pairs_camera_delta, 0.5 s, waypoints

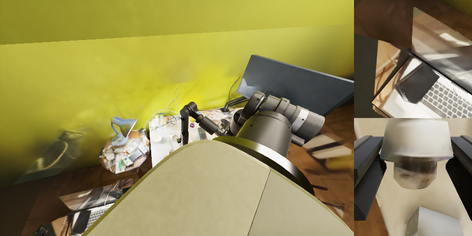R 59 234 896, 5 77 64, -7 -63 77, 41. L -677 545 552, -56 12 82, 66 -53 53, 78. Base. Head -49 46. Camera 876, 0 -70 -72

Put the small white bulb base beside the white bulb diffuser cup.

R: position x=-127 y=-29 z=+21 rotation rx=+0.0 ry=+6.1 rz=+6.7 grip=-11 | base forward=+0 left=+0 turn_left=+0.1
